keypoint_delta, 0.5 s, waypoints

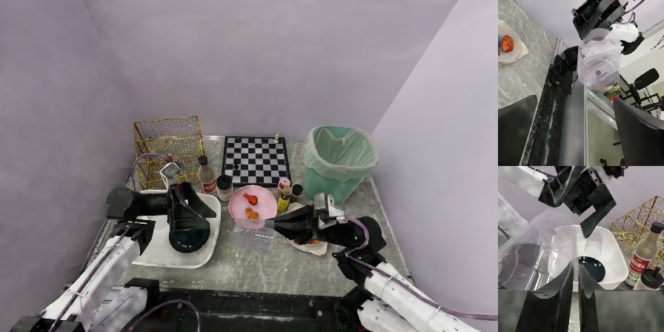R 69 499 228, -97 -22 13, 15 -8 99, 5. L -94 514 250, 100 -5 3, -2 -75 -66, 85. Camera 809, 2 77 63, 100 -3 0

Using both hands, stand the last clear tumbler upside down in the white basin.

R499499501501499506499500496 L532499478487471494508482493
